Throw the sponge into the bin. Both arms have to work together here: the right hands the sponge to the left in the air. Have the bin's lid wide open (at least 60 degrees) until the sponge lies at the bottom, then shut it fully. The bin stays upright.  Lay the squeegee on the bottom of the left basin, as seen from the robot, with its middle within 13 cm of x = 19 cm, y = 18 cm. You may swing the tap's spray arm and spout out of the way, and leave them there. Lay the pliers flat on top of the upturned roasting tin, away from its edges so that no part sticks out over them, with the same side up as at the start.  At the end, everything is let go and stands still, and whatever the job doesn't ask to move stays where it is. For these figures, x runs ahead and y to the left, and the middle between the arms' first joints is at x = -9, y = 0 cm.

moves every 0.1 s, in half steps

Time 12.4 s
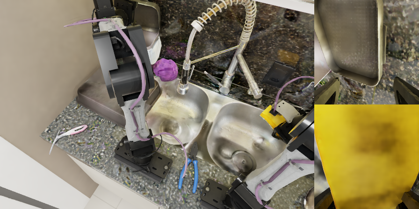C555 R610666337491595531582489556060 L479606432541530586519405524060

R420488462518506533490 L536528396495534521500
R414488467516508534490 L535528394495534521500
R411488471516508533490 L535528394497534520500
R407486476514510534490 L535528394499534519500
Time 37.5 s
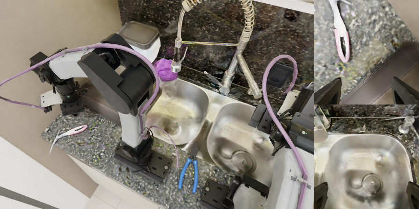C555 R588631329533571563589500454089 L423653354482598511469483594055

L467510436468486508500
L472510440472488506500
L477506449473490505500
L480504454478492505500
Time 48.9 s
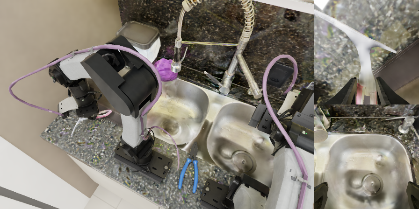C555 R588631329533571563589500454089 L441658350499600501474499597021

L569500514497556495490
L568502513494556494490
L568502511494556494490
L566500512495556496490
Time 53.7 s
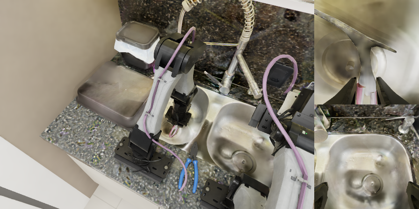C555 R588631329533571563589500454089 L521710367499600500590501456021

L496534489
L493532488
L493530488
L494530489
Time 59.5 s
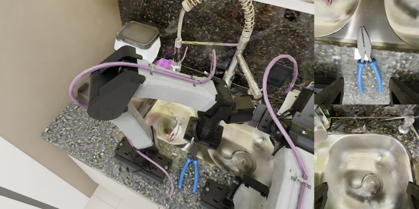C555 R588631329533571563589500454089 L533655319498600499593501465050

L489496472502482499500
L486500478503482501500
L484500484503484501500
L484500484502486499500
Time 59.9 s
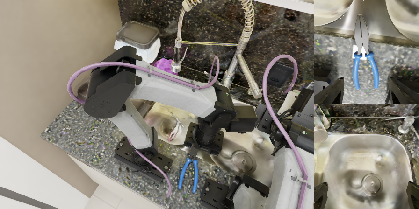C555 R588631329533571563589500454089 L533656315498600499595502469050

L486500487502488499500
L488500486502488499500
L489500488502490499500
L492498493502492499500
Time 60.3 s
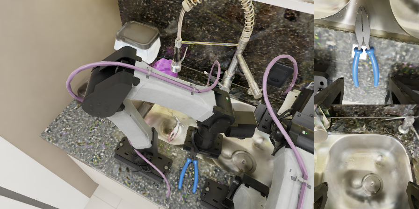C555 R588631329533571563589500454089 L532656313497600499596502471050

L493498499501492497500
L494496501501494497500
L494496501501494497500
L494496501
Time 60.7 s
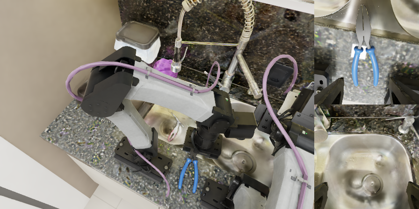C555 R588631329533571563589500454089 L532656312498600499596502473050

L495496503
L496498502
hold
L496502502
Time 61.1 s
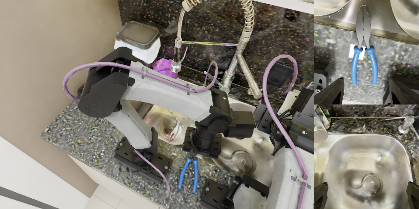C555 R588631329533571563589500454089 L531656312499600499597501475050

L496502502
hold
hold
hold
L497518499503500501512
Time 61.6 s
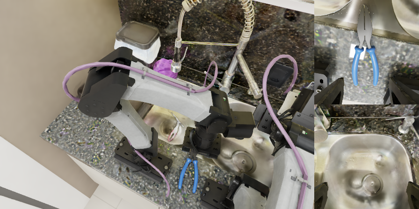C555 R588631329533571563589500454089 L531656312498600499597501475052

L495536496503500501512
L494556494502500499507
L503568494
L513574495501498493500
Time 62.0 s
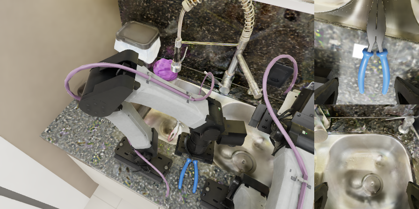C555 R588631329533571563589500454089 L527665312494600499597505474062

L520574496501498493500
L528562496501498490500
L530550497500500488500
L531540499500500488500
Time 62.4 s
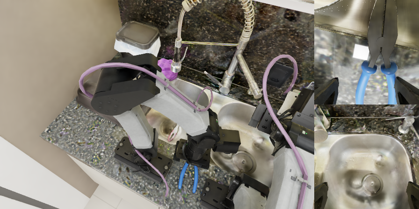C555 R588631329533571563589500454089 L527674311494600499597505475062

L527536499500500488500
L521526500501500493500
L514514501
L516506500
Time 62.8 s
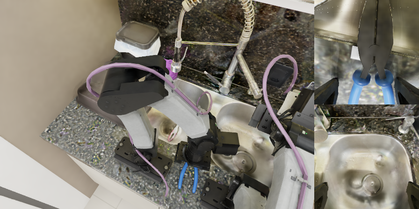C555 R588631329533571563589500454089 L528678311497600499597503475062

L512504500
L510504501
L507504501
L505504502501500497460
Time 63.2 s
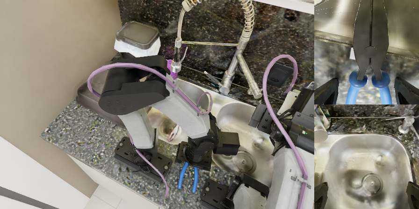C555 R588631329533571563589500454089 L529678311498600499597502475053

L505502502501500497460
L501500502500500500460
L502500499500500500460
L502500499500500500460
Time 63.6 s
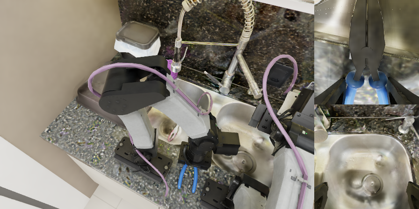C555 R588631329533571563589500454089 L529678311498600499597502475044

L502478499
L503458501
L503430501
L506406499
L504404498
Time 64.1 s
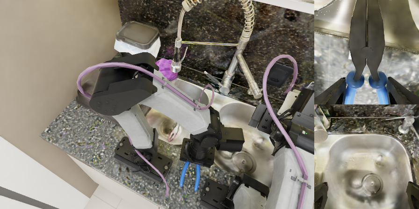C555 R588631329533571563589500454090 L531670311500600500597500475044

L493412499
L482444501499500507490
L482464501499500507490
L488478500
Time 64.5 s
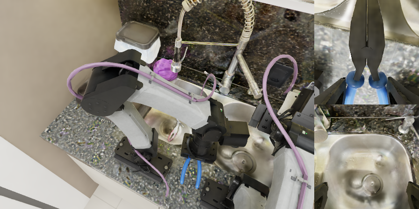C555 R588631329533571563589500454090 L530663311498600500597502475044

L496480497
L504480498
L506480499
L506482499
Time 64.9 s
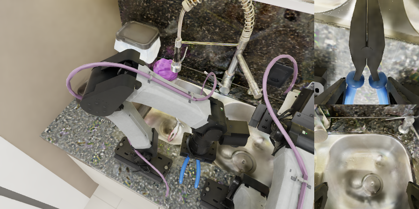C555 R588631329533571563589500454090 L529662311497600500597503475044

L504488498
L501496497
hold
hold
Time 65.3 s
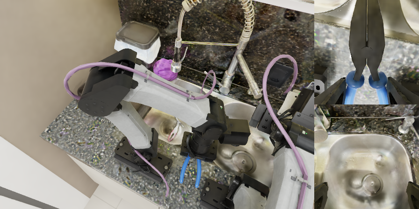C555 R588631329533571563589500454090 L529661311498600500597502475044

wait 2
L504496520499494498490
L507490542499486498490
L510486565500478500490
L512482576500478500490
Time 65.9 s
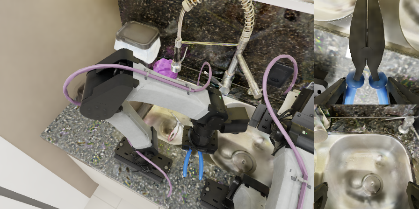C555 R588631329533571563589500454090 L531659318499600499599501486044

L503484580501478502490
L490488581499478503490
L472492579500476504490
L462494576498476505490
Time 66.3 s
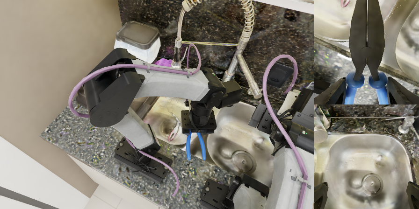C555 R588631329533571563589500454090 L530656332500600499600500504044

L453496569498476505490
L450494566499476503490
L445496562499476503490
L442494561501476502490
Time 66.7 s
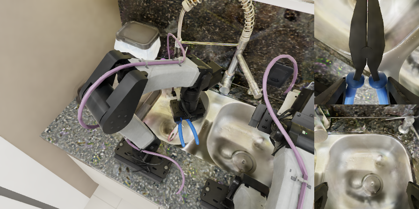C555 R588631329533571563589500454090 L522656343499600498598502522044

L440492560500476500490
L440492560502478499490
L439492559502478499490
L438494557500480500490
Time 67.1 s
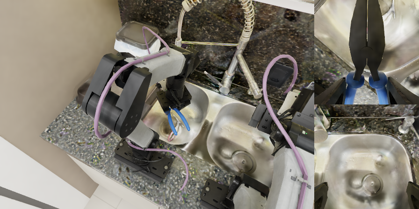C555 R588631329533571563589500454090 L511654353500600499592501539044

L437496555500478500490
L437500555498478501490
L436502553498480501490
L435502556498480501490
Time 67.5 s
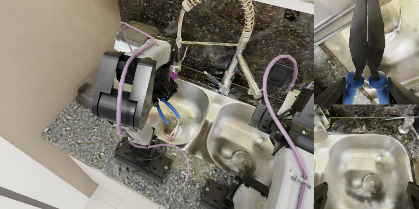C555 R588631329533571563589500454090 L501654362500600498584501554044

L435502556501480502490
L433504557501480502490
L432504555503480501490
L429506557503478501490
